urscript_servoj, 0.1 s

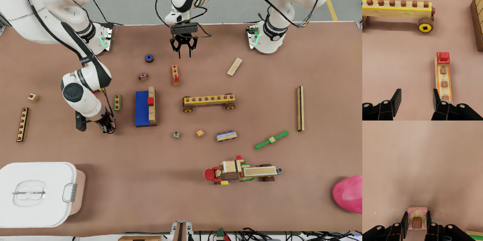R joints 5 25 12 -129 -11 154 102, 510 -356 16, 0 0 -100, -97 -25 0, 31. L joints -31 23 -55 -130 62 121 -135, 155 31 116, 50 6 -86, 11 -99 -1, 53. Camera 830 28 933, -35 -2 -94, 0 100 -2
servoj([0.0877, 0.4391, 0.2114, -2.2516, -0.1851, 2.6947, 1.7807]) # right
rq_move(167) # right
servoj([-0.5421, 0.4042, -0.9616, -2.2634, 1.0902, 2.1085, -2.3570]) # left
rq_move(106) # left

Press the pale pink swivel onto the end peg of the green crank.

servoj([0.0774, 0.4022, 0.2246, -2.2584, -0.1686, 2.6653, 1.7686]) # right
rq_move(254) # right
rq_move(107) # left
